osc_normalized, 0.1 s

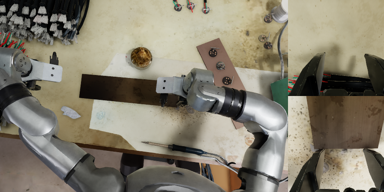R 265 -24 13, -1 8 -100, 100 2 -1, 53. L 250 424 45, -1 15 -99, -100 -5 0, 53. Camera 132 68 610, 19 4 -98, 14 -99 -1

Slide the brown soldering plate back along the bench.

[0.000, 0.029, 0.000, 0.000, 0.000, 0.000, -0.29, 0.000, 0.000, 0.000, 0.000, 0.000, 0.000, -0.27]
